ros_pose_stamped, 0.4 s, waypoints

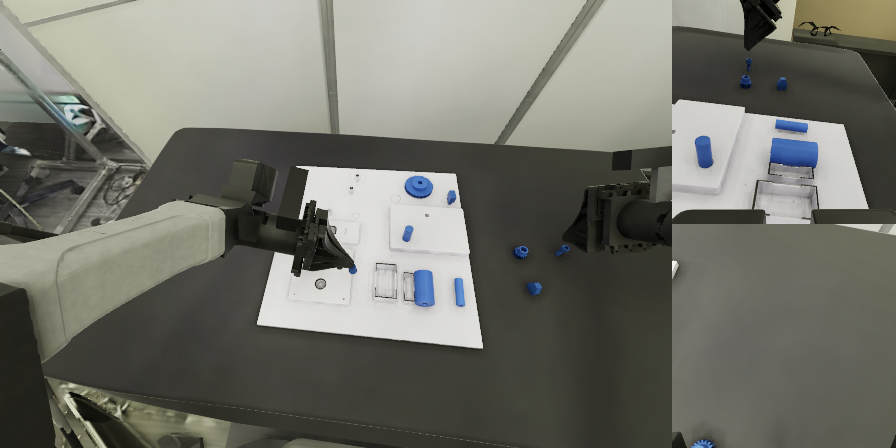R 470 -376 69, 66 9 -75, 15 -99 2, 42. L 393 30 75, -2 -96 -27, -99 -1 12, 1. Camera 191 13 515, 54 8 -84, 8 -100 -4
right_pose: {position: {x: 0.4705, y: -0.3762, z: 0.0689}, orientation: {x: -0.932, y: -0.076, z: -0.355, w: 0.017}}
right_gripper: {position: 0.0417}
left_pose: {position: {x: 0.3935, y: 0.0296, z: 0.0750}, orientation: {x: 0.592, y: -0.535, z: 0.393, w: 0.457}}
left_gripper: {position: 0.0009}

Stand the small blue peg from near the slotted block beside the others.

right_pose: {position: {x: 0.4551, y: -0.3157, z: 0.0952}, orientation: {x: -0.888, y: -0.183, z: -0.410, w: 0.103}}
right_gripper: {position: 0.0412}
left_pose: {position: {x: 0.3968, y: 0.0292, z: 0.0938}, orientation: {x: 0.548, y: -0.563, z: 0.429, w: 0.446}}
left_gripper: {position: 0.0000}
